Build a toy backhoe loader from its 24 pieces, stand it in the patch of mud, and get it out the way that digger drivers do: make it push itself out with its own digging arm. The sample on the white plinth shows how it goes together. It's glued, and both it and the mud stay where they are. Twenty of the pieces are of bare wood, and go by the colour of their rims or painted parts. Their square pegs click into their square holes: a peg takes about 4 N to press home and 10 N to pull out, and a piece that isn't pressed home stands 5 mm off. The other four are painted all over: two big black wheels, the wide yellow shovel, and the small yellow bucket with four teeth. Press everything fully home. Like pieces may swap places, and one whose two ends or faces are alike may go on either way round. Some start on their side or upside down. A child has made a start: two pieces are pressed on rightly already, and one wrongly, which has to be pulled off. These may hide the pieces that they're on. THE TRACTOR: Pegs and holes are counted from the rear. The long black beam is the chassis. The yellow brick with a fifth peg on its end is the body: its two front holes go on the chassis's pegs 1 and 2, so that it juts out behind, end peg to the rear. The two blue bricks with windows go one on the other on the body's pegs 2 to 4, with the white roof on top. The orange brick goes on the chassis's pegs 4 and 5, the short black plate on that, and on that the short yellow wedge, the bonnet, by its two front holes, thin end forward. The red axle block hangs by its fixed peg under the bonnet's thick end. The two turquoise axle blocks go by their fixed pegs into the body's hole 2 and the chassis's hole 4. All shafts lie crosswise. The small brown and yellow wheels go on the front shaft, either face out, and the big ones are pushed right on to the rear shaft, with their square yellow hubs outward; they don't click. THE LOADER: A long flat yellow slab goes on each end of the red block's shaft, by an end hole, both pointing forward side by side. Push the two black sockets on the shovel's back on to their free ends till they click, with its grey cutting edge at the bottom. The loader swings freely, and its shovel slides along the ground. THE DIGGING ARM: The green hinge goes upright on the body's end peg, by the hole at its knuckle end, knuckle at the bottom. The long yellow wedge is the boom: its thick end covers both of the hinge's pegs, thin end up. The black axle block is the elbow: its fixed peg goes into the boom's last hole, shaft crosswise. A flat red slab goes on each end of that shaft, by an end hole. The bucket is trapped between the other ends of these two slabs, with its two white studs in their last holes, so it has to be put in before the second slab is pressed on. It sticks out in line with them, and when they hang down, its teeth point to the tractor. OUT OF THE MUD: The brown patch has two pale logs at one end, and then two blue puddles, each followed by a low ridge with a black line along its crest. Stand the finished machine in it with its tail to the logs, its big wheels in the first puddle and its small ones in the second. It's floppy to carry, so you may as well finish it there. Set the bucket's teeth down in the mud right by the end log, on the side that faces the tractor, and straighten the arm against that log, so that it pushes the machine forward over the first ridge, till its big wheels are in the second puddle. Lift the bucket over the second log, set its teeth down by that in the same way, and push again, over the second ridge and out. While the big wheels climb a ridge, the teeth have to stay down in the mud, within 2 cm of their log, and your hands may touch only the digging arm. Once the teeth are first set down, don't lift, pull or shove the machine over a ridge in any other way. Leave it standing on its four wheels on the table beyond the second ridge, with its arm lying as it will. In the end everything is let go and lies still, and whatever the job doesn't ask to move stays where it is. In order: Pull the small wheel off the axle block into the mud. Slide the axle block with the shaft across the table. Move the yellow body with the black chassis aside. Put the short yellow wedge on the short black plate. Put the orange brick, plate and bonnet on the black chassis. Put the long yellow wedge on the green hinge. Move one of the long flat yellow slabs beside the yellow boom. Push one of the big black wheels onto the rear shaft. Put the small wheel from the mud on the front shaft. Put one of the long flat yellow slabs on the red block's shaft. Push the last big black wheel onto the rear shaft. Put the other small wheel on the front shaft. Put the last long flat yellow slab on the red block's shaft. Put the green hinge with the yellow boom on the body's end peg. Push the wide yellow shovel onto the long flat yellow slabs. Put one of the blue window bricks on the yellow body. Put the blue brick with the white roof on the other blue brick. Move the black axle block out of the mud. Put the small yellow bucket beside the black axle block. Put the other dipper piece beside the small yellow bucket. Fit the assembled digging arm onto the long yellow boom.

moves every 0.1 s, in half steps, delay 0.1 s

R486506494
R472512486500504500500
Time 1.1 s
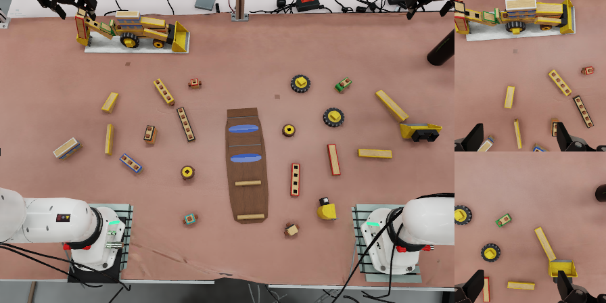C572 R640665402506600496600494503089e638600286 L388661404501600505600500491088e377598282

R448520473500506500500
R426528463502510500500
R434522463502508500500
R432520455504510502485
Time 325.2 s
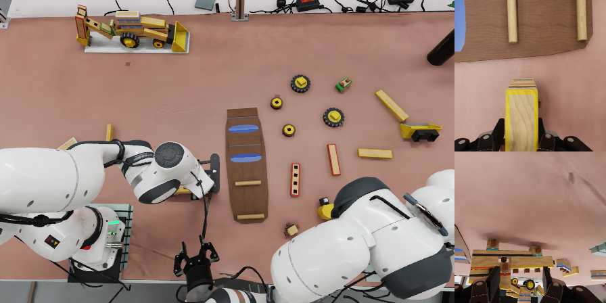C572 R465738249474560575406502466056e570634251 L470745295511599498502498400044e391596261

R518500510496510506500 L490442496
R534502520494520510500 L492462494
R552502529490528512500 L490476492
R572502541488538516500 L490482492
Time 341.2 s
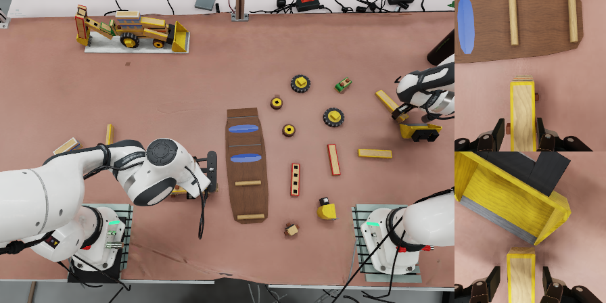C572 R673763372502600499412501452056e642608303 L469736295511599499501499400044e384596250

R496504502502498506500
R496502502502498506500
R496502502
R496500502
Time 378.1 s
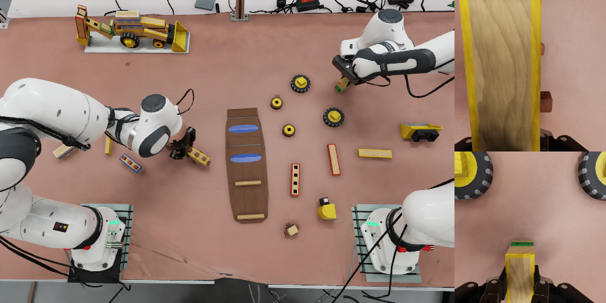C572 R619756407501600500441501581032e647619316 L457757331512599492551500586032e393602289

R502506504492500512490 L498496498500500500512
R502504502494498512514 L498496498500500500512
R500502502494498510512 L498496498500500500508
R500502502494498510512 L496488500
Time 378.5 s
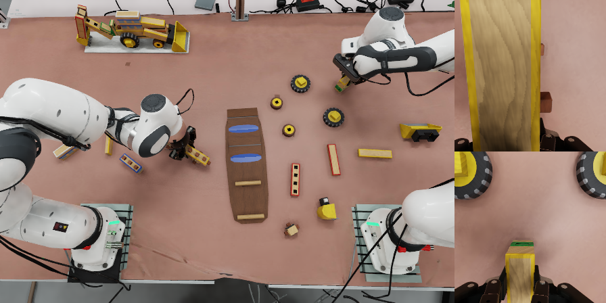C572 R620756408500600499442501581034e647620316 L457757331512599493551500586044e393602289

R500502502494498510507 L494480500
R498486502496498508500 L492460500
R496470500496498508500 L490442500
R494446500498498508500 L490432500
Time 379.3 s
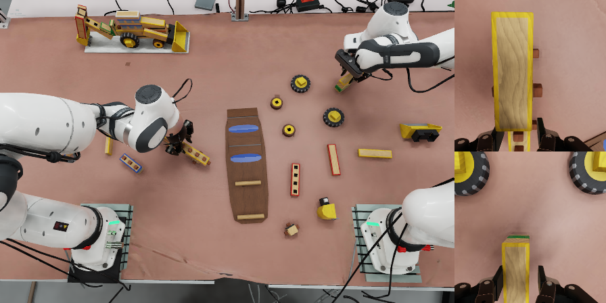C572 R621753410498600498442500582044e649620316 L456745333511599494550500586044e391598276

R496442482496496506500 L496472490
R496462480496496506500 L496446490
R496472480496498506500 L498420492
R496476480494498506500 L498428496
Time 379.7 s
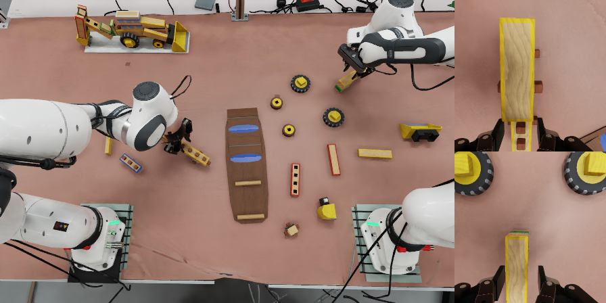C572 R621747411498600499442500581044e648617314 L455741332511599493550501586044e390597271

R496476480494498506500 L500418498
R496476482496498504500 L500422496
R498478488 L502424494
R498486490 L502444496498504496500
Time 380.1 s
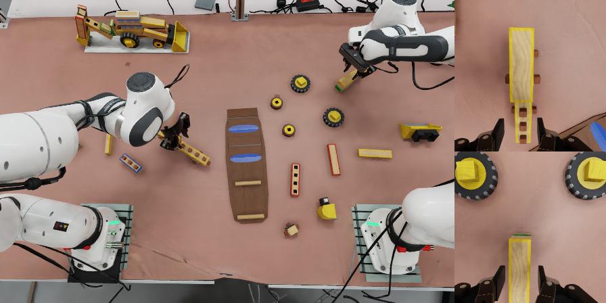C572 R620746410496600496442501581044e649617313 L455731332510599494550500587044e388596261

R500496492 L504452496498504494500
R500502494 L504460496496504494500
R500506498 L506464496494502494500
R500504502 L508466496494504494500
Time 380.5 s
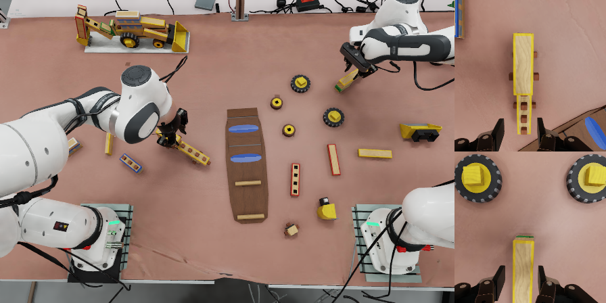C572 R620744408496600496441501581044e648615311 L454723332509599495550499587044e386596253

R500502504 L510474496494504492500
R500502506 L510478494496504492500
R500502506 L508480494496504492500
R500502506 L508478494496504494500
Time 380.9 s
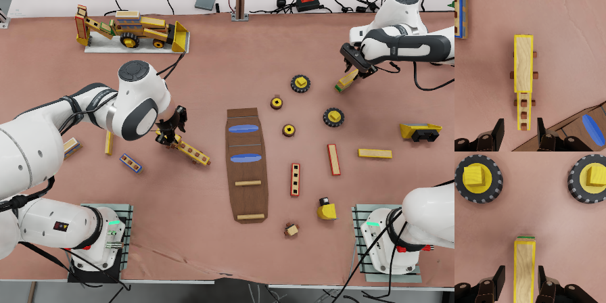C572 R620744408496600496441501581044e648615311 L454719333509599495550500587044e385596251

R500502506 L510480494494504494500
R500502506 L510480494494504492500
R498502506 L510480494496504492500
R500502506 L510486494496504492500
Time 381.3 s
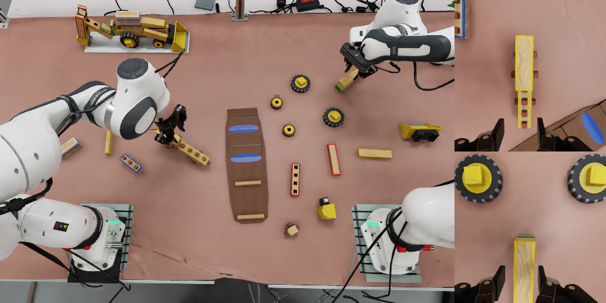C572 R620744408496600496441501581044e648615311 L454717333509599495550500587044e385596249

R500502504 L510488494496504494500
R500502504 L510492494494504494500
L510494494494504494500
L510496494494504492500
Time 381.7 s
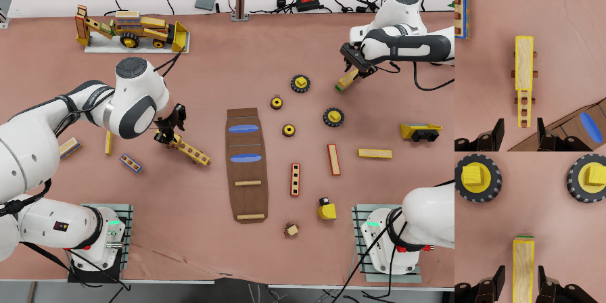C572 R620744408496600496441501581044e648615311 L454715333509599495550500587044e385596248

L510496494496504492500
L508496496496504494500
L504498498
hold
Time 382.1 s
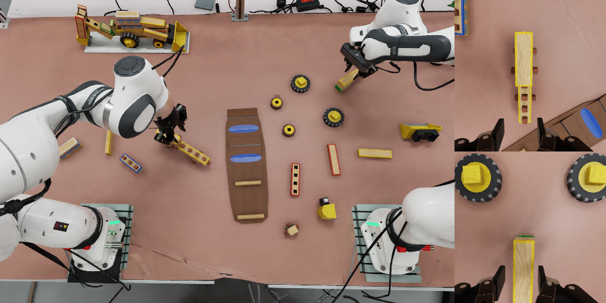C572 R621744408496600496441501581044e648615311 L455715332512599493551500586044e385596248

hold
hold
hold
hold
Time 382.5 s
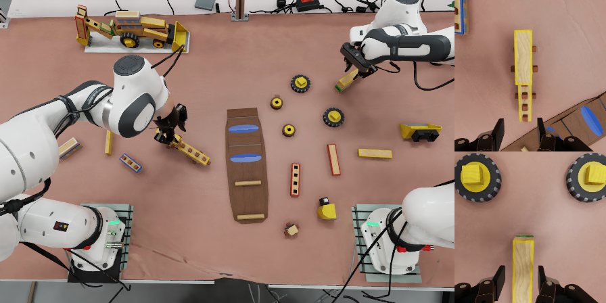C572 R620744408496600496441501581044e648615312 L455715332512599493551500586044e384596249

L492500506e500500502
L474502518504506502500e496500502
L446506535506512504500e490498504
L409512553510520506500e484498504
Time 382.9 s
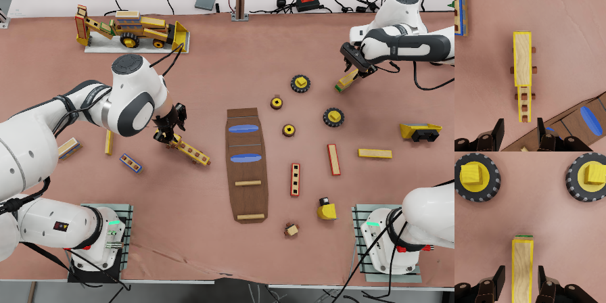C572 R620744408496600496441501581044e648616312 L454714333513599493553499585044e384596249

L373520565514528510500e478498504
L343528568516534512500e470498502
L325532566518540514500e464498500
L313538554518546514500e458498496
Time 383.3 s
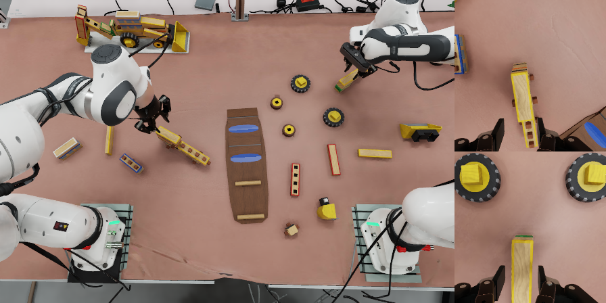C572 R620744408496600496441501581044e648616312 L436716343510599495564498577044e381596251

L312542538518552514500e452500490
L318546518516556514500e450502486
L328550500512560512500e448502483
L342552482510562510500e446504481
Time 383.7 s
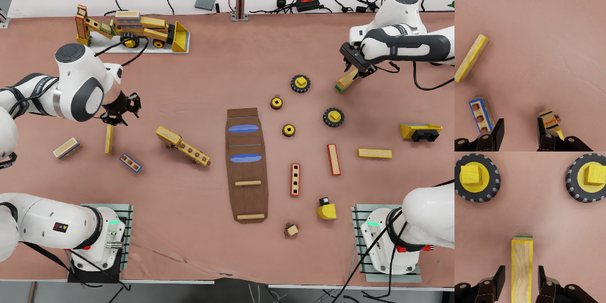C572 R620744408496600496441501581044e648616312 L406722350503600499581498558044e375595252

L360554471506562508500e446506479
L382554461506560506500e448506479
L406552457504558504500e452508480
L430548455504554502500e456508478
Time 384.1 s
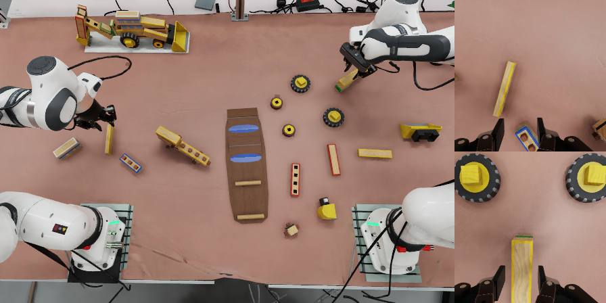C572 R620744408496600496441501581044e648616312 L384729347500600498594500535044e369596251

L450542460504548500500e462508480
L470532468506538500500e468508480
L486520480506528500500e476506482
L500510490508518500500e484504484
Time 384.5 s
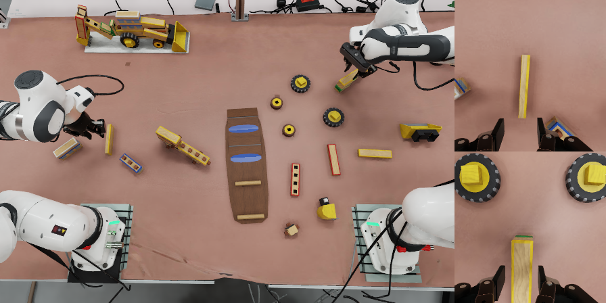C572 R620744408496600496441501581044e648616312 L373736340500600496599500513044e364596250

L506504498508512502500
L508500502508508502500
L506500504508506502500
L506500504508506502500
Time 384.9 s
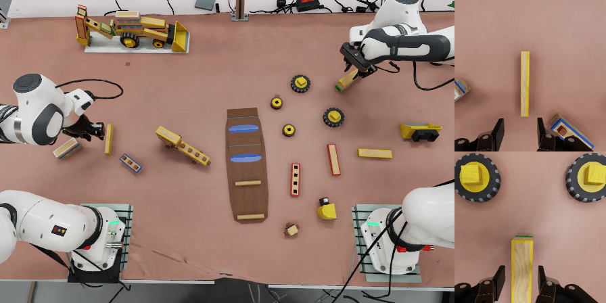C572 R620744408496600496441501581044e648616312 L372737338501600496600499508044e363597249

L506500504508506502500
L508500500506504502500
L506500498
hold
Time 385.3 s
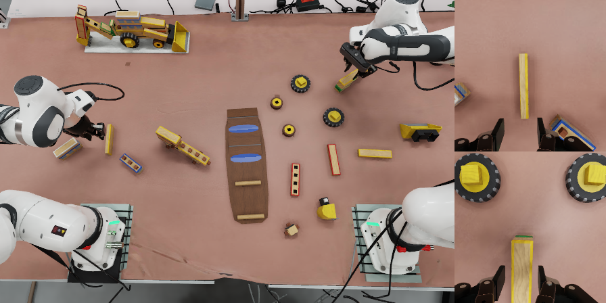C572 R620744408496600496441501581044e648616312 L372737339500600499600500504044e362597249

hold
hold
hold
hold
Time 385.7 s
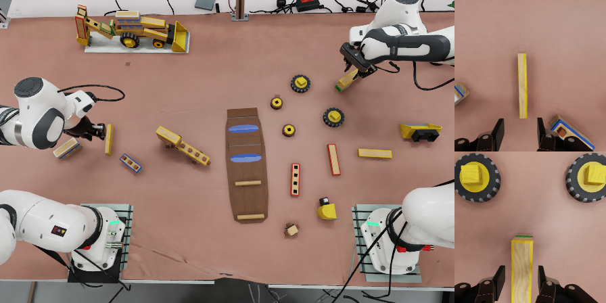C572 R620744408496600496441501581044e648616312 L373737339500600500600500504044e362597247

hold
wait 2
L498516502
L498532502
L498546502
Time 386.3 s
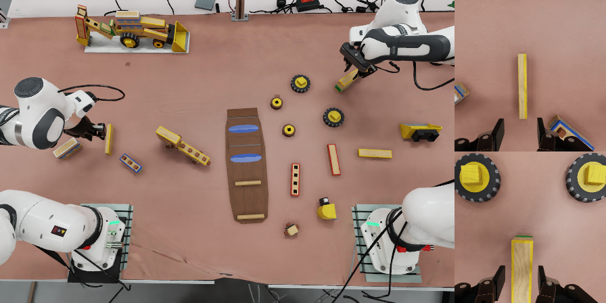C572 R620744408496600496441501581044e648616312 L373737339501600501600499505044e362597248

L496554500
L492556500494500504500
L490552502494500504500
L490542504494500504500
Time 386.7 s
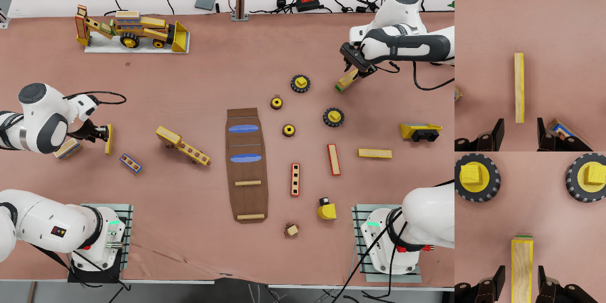C572 R620744408496600496441501581044e648616312 L374742338502600502600498505044e363596251

L490538504496500504493
L492534504496500504493
L492534504496500502493
L492530504
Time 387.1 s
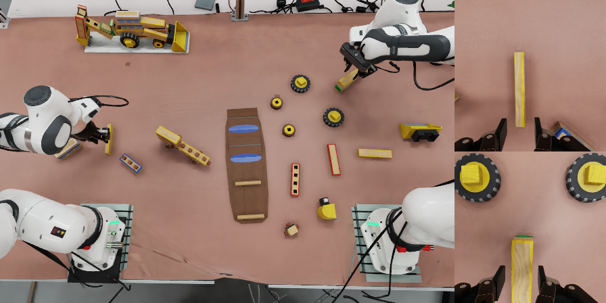C572 R620744408496600496441501581044e648616312 L374745339501600502600499505037e364596257

L492530502
L492530502
L492526502
L492524502
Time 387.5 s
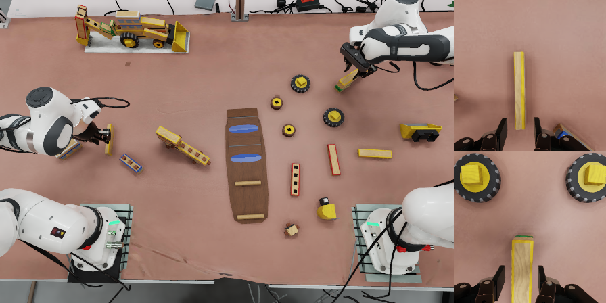C572 R620744408496600496441501581044e648616312 L373747339501600502600499505037e365596259

L492520502
L494518504
L494518504
L494516504
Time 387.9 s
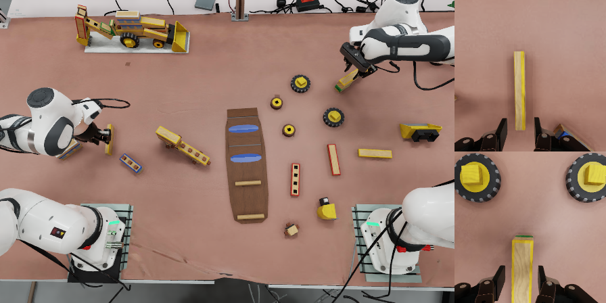C572 R620744408496600496441501581044e648616312 L373748339501600502600499505037e365596261

L492516504
L492512504
L494508504
L496502504
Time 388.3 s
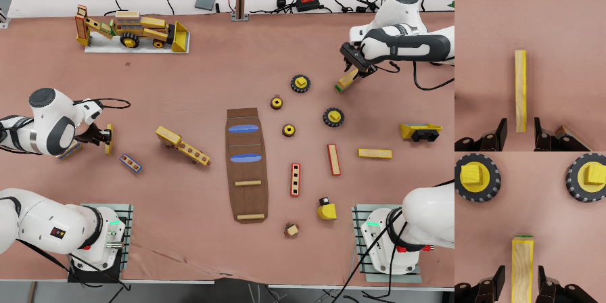C572 R620744408496600496441501581044e648616312 L373750339500600500600500506037e366595264

hold
L502496500
L504496498
L504496496
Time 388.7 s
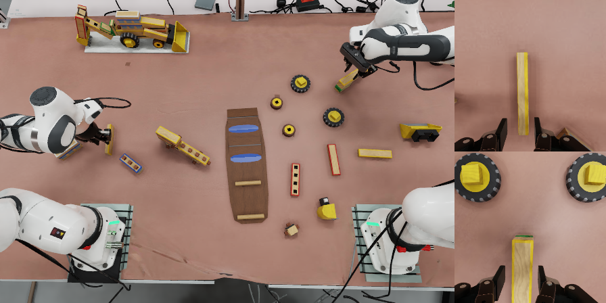C572 R620744408496600496441501581044e648616312 L372750339500600499600500505037e367595266

L504496496
L504496496
L504496496
L504496496
L504496496
L504496496
L504496496
L504496496
L504496498
L502496498
L502496498
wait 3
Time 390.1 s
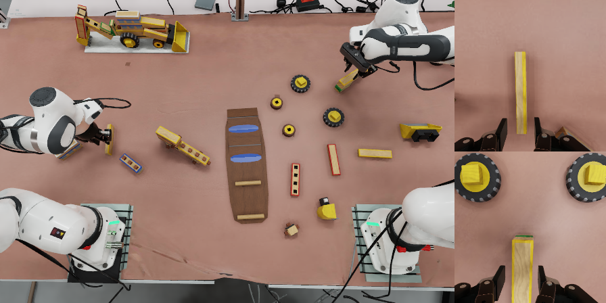C572 R620744408496600496441501581044e648616312 L373750339500600500600500505037e367595265

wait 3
L496508500
L496516500
L498532498
L496548498
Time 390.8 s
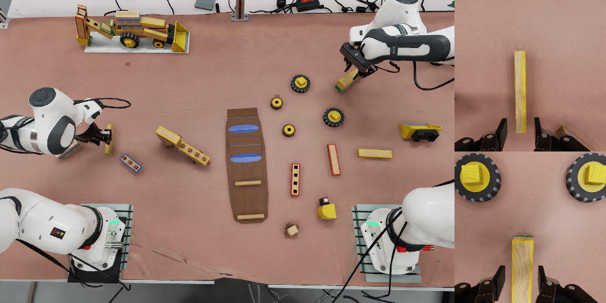C572 R620744408496600496441501581044e648616312 L373750339501600500600499505037e367595264

L496558502
L492566504
L486564506498502506500
L484558508498502508500
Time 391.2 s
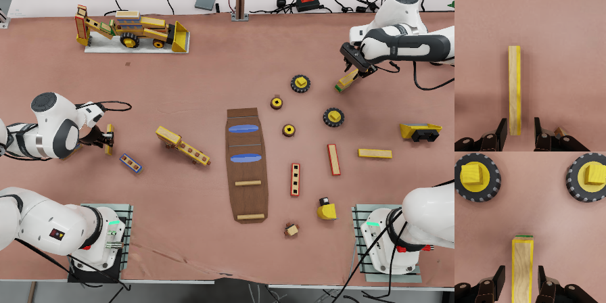C572 R620744408496600496441501581044e648616312 L375754337504600500600496506037e369596269

L480552510498502510500
L480544514500502510500
L480536518500504508500
L480534518500504508500
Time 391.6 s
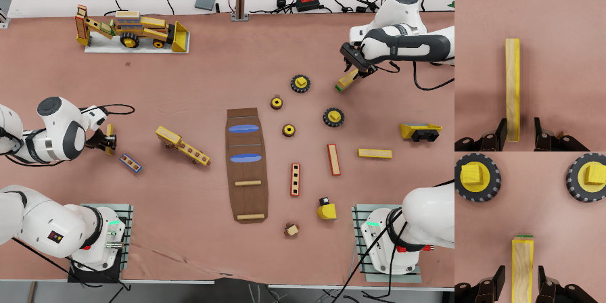C572 R620744408496600496441501581044e648616312 L375759336504600499600496507037e373597277

L482534518500504510500
L482532518502504510500
L482530516502504510500
L482528516500504510500
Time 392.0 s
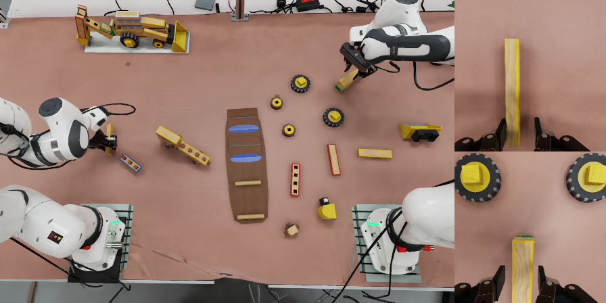C572 R620744408496600496441501581044e648616312 L375761337504600500600496507037e375597280

L480524516500502510500
L478522516500502510500
L478520516500502508500
L478520514500502508500
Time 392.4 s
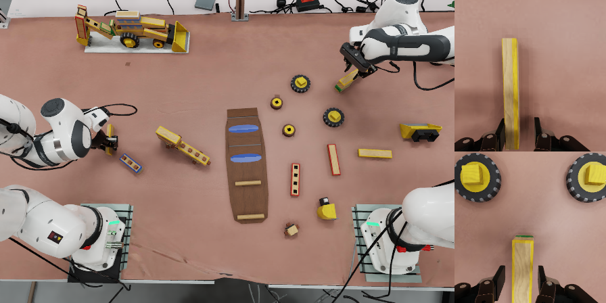C572 R620744408496600496441501581044e648616312 L375762337504600500600496506037e377598282

L480520510500502508500
L484518504498502508500
L488516498
L494510496
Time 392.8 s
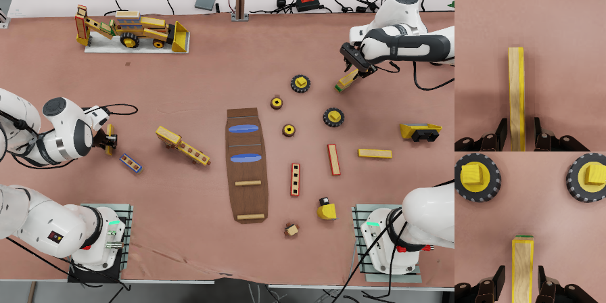C572 R620744408496600496441501581044e648616312 L373763339501600501600499506037e378599285

L500502496
L506498498
L508494498
L506494498
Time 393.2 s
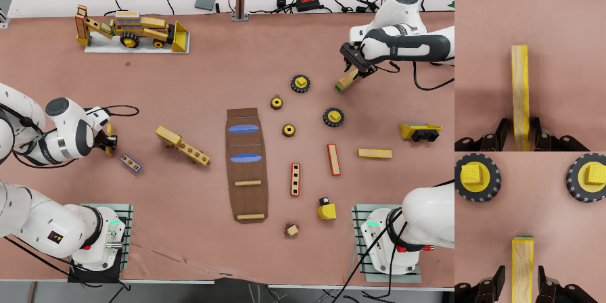C572 R620744408496600496441501581044e648616312 L372765339499600499600501505037e380600288

L504494498
L502494498
L502494498
L502494498
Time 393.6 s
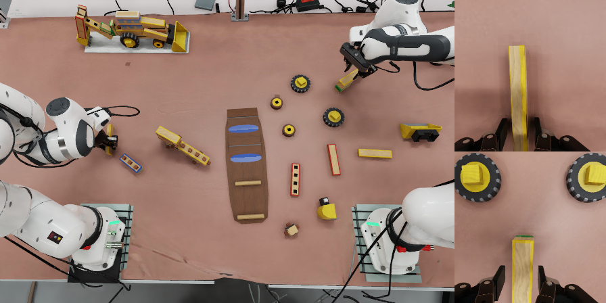C572 R620744408496600496441501581044e648616312 L372765339499600499600501504037e380600288

L504494498
L504494498
L504494498
L504494496
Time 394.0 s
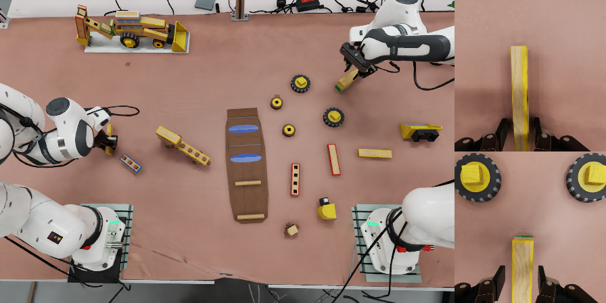C572 R620744408496600496441501581044e648616312 L372765339499600499600501505037e380600287

L504496496
L504496494
L502498496
hold
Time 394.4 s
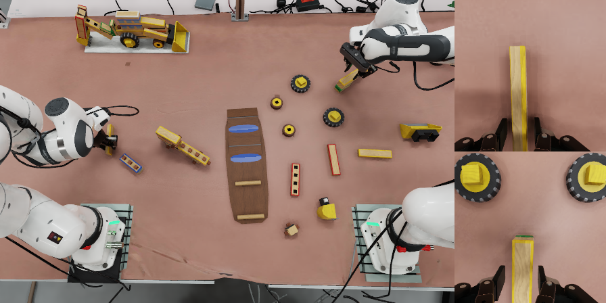C572 R620744408496600496441501581044e648616312 L373764339500600500600500505037e379599286

hold
hold
L500502500500500500462
L500502500500500500462
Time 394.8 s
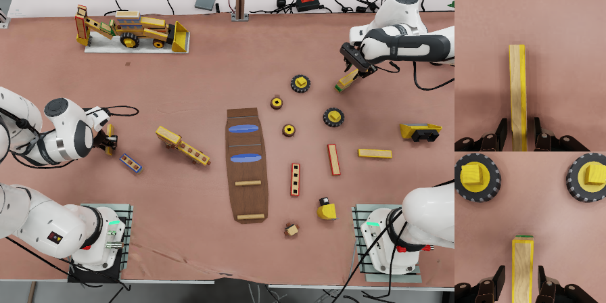C572 R620744408496600496441501581044e648616312 L373764338500600500600500505037e379599286

L500502500500500500463
L500502500500500500479
L500502500500500500483
L500502500500500500483
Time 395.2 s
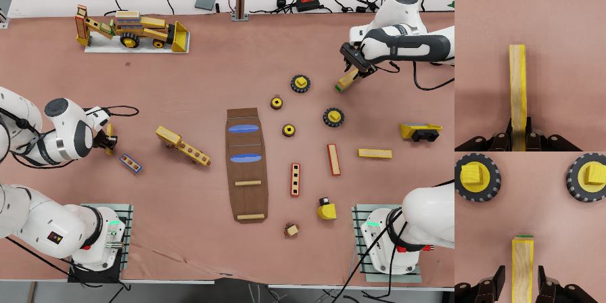C572 R620744408496600496441501581044e648616312 L373764338500600500600500505017e379599286

L500502500500500500483
hold
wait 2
L496502500
L496502500
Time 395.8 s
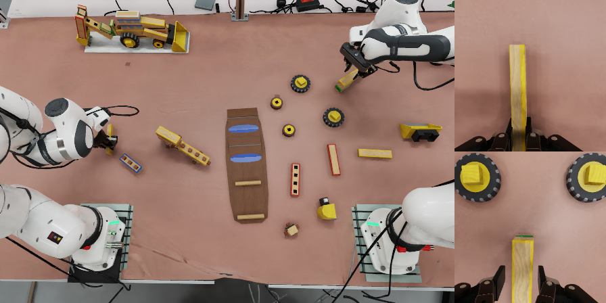C572 R620744408496600496441501581044e648616312 L373764338500600500600500506017e379599286

L496502500
L496502500
L496502500
L496502500
L496502500
L496502500
L496502500
L496486500
L498470502
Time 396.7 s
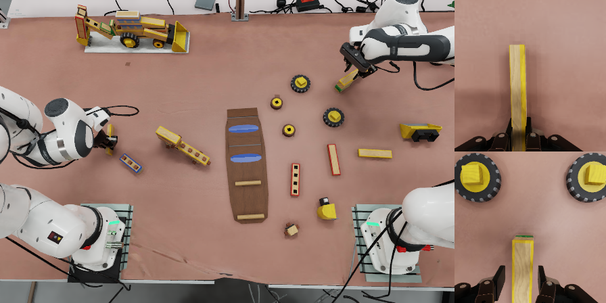C572 R620744408496600496441501581044e648616312 L373764338500600500600500505017e379599285

L514450518498498498490
L536432532496494494490
L540440532498494492490
L548446546498494492490
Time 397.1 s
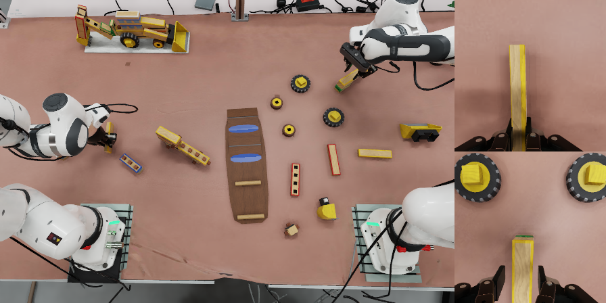C572 R620744408496600496441501581044e648616312 L374759340500600499600500505017e375597281

L551458555496492494490
L559464563492490494490
L547476552494492496490
L553478557492494496490
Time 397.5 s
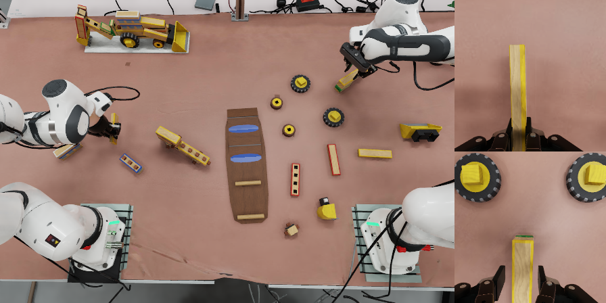C572 R620744408496600496441501581044e648616312 L381753346505600498600495508016e373596276

L553482557492494494490
L561482563490496494490
L543492552492498498490
L545496554492500498490
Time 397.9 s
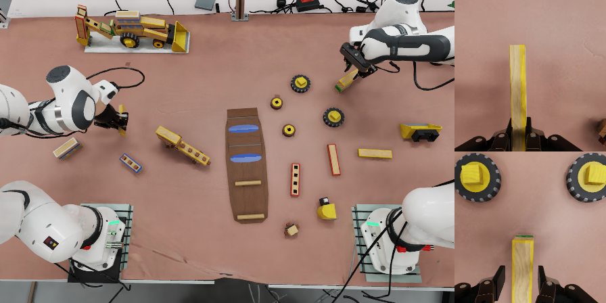C572 R620744408496600496441501581044e648616312 L391748353512599497599489511016e375596277

L551496555490498496490
L563494559490498494490
L547498550492500498490
L552498549492500496490
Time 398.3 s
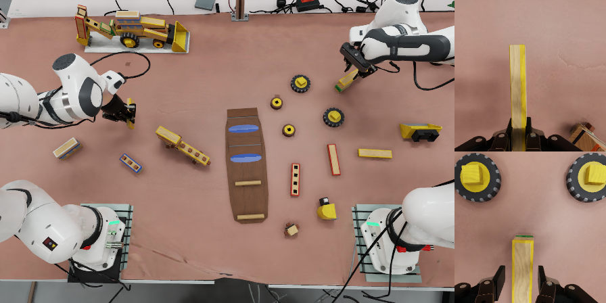C572 R620744408496600496441501581044e648616312 L401744360518598494598483513016e379597280

L560498549490500494490
L569494551490500490490
L554498545492502494490
L558500545492502494490
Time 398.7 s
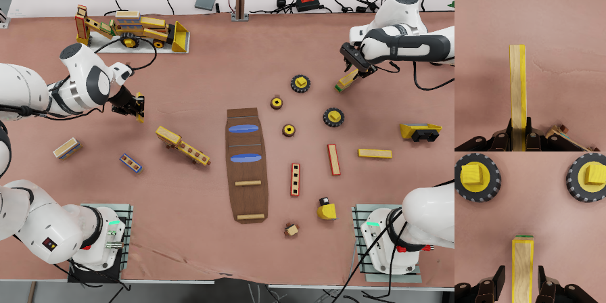C572 R620744408496600496441501581044e648616312 L410742364523597492596478515016e382598283

L564500541492502492490
L576496543490500488490
L558500537492502492490
R490496496500498502500 L560500537492502492490
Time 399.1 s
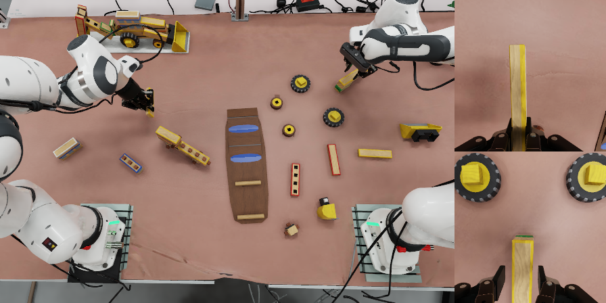C572 R620744408496600496441501581044e648615312 L422738368531594489594470515016e386600286

R480492492 L566500537492502490490
R470488490500494504500 L580498537492502486490
R472488490 L560502533492502490490
R460482486498494504500 L562504529492502490490
